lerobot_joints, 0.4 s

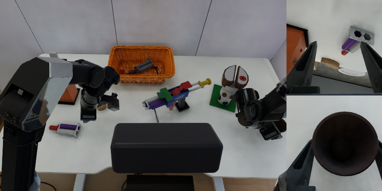R joints 3 123 -41 -4 -53 75, 303 -455 48, 15 -79 -59, -98 -19 0, 77. L joints -27 127 -82 49 23 53, 337 240 77, 14 39 -91, -97 -12 -20, 65. Camera -39 20 694, 59 1 -80, 1 -100 0
{"right_j1.pos": 2.5, "right_j2.pos": 123.4, "right_j3.pos": -40.5, "right_j4.pos": -4.2, "right_j5.pos": -52.6, "right_j6.pos": 74.5, "right_grip.pos": 80, "left_j1.pos": -26.8, "left_j2.pos": 126.9, "left_j3.pos": -82.3, "left_j4.pos": 48.9, "left_j5.pos": 23.5, "left_j6.pos": 53.1, "left_grip.pos": 67}

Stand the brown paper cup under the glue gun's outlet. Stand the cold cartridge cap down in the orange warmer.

{"right_j1.pos": 2.6, "right_j2.pos": 123.4, "right_j3.pos": -40.5, "right_j4.pos": -4.2, "right_j5.pos": -52.6, "right_j6.pos": 74.5, "right_grip.pos": 79, "left_j1.pos": -28.8, "left_j2.pos": 125.1, "left_j3.pos": -72.4, "left_j4.pos": 49.8, "left_j5.pos": 25.7, "left_j6.pos": 65.7, "left_grip.pos": 72}
